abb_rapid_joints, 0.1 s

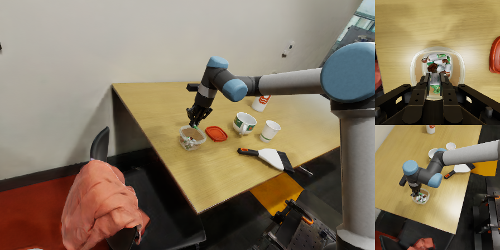R joints -198 -51 85 -124 -90 -2, 698 -87 126, 0 0 -100, -27 -96 0, 15. Camera 296 644 661, 42 -71 -56, -71 -64 29
MoveAbsJ [-198.1,-51.3,85.5,-124.3,-89.9,-2.2], vmax, fine, tool0;
g_MoveTo 15.4;

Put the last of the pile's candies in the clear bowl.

MoveAbsJ [-198.0,-49.0,86.0,-126.9,-89.9,-2.1], vmax, fine, tool0;
g_MoveTo 0.0;
